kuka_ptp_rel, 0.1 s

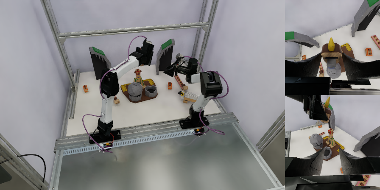R joints -4 74 34 43 -61 2, 340 -181 236, 54 84 4, 84 -54 1, 49. L joints -51 107 110 -34 -42 -5, 406 -4 300, 92 -6 -39, -18 -95 -27, 72. Camera -687 178 999, 72 -13 -69, -18 -98 0

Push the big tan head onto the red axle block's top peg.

R: GRIP(50.2)
L: PTP_REL {A1 0.10, A2 -0.09, A3 -3.48, A4 5.41, A5 -1.38, A6 0.30}
L: GRIP(30.6)
